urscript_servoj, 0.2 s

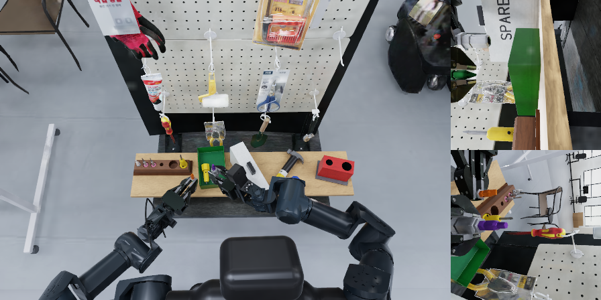R joints -37 -31 60 -122 -59 36 -26, 435 102 303, 61 70 -36, 76 -65 0, 20. L joints 9 63 -36 -112 -137 25 -3, 423 184 252, 80 -60 -3, 60 80 -1, 12. Camera 15 48 1322, 44 1 -90, -1 -100 -2
servoj([-0.6508, -0.5484, 1.0522, -2.1277, -1.0340, 0.6343, -0.4609]) # right
rq_move(207) # right
servoj([0.1558, 1.0999, -0.6360, -1.9502, -2.3848, 0.4384, -0.0500]) # left
rq_move(226) # left

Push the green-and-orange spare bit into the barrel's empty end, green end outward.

rq_move(255) # right
servoj([0.1446, 1.0844, -0.6449, -1.9403, -2.3915, 0.4447, -0.0134]) # left
rq_move(255) # left
